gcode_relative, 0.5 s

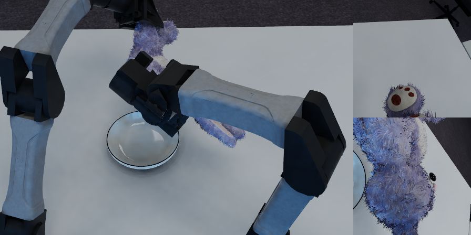R 252 -96 203, 78 -21 -59, 36 -61 70, 74. L 486 0 237, 44 -69 -57, -41 -72 56, 43. Camera -416 -58 913, 67 0 -74, 0 -100 0

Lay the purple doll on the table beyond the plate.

T1 G91 G1 X28.8 Y1.6 Z41.6 A31.8 B10.5 C-4.1 S74.0
T2 G91 G1 X0.0 Y0.0 Z0.0 A0.0 B0.0 C0.0 S0.0
